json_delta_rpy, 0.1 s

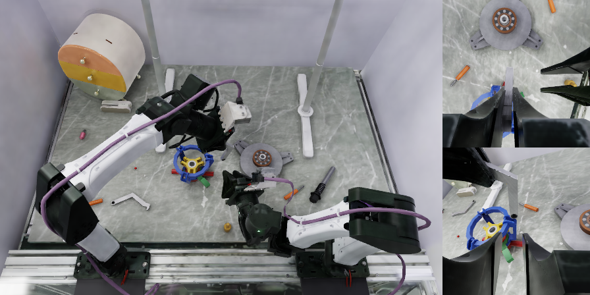R 207 -17 166, 97 23 1, 22 -92 -34, 26. L 265 8 225, 17 -69 -70, -97 -24 -1, 9. Camera -175 42 954, 51 -4 -86, -1 -100 4

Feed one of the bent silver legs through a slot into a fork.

{"right": {"grip": 0.29}, "left": {"grip": 0.00}}
